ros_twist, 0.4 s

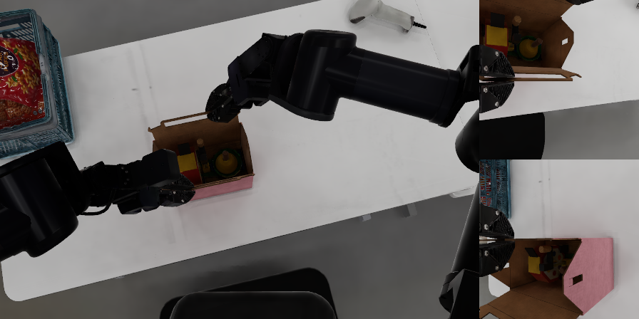R 478 -41 259, 1 54 -84, -100 3 1, 2. L 332 53 259, -2 -55 -84, -100 3 0, 5. Camera 140 -7 1170, 24 -6 -97, -25 -97 0

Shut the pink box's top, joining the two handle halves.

right_twist: {linear: {x: -0.036, y: 0.001, z: -0.004}, angular: {x: -0.01, y: 0.00, z: 0.00}}
right_gripper: {position: 0.000}
left_twist: {linear: {x: 0.042, y: 0.001, z: 0.003}, angular: {x: 0.00, y: 0.00, z: 0.00}}
left_gripper: {position: 0.000}
